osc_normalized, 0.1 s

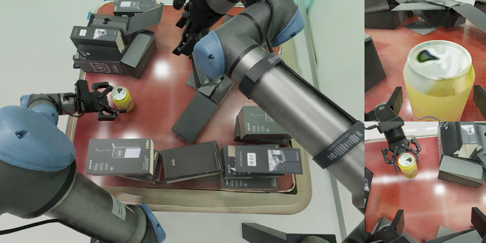R 611 127 315, 3 53 -85, 100 -7 -1, 87. L 539 331 53, 28 -86 -42, -95 -31 0, 87. Camera 185 105 867, 32 1 -95, 1 -100 0

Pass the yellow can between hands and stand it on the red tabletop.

[0.000, 0.000, 0.000, 0.000, 0.000, 0.000, -0.99, -0.022, 0.075, 0.044, 0.000, 0.000, 0.000, -1.00]
